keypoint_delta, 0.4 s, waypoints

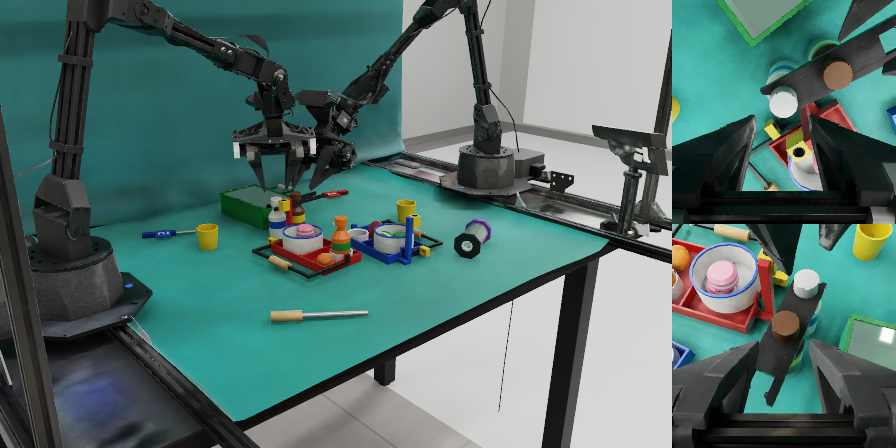R -64 364 1234, -39 56 -73, -88 0 48, 35. L -117 347 1170, -1 99 15, 99 -1 17, 36. Camera 463, 0 35 94, 100 0 0

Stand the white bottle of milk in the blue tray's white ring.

R493507492506500498498501502 L499512500496501500505501502
